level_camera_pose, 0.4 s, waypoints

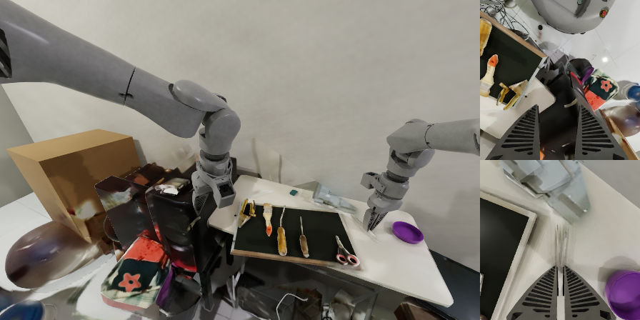R 498 590 521, -1 100 4, 97 0 25, 9. L -92 433 463, -15 95 28, -89 -1 -45, 72. Base. Camera 616, 0 49 87, 100 -1 0
R625647380499600504597500525009 L477608366485595528411499455072 B500500500

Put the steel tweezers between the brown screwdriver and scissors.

R615638377500600504598500520000 L477608366485595528411500455075
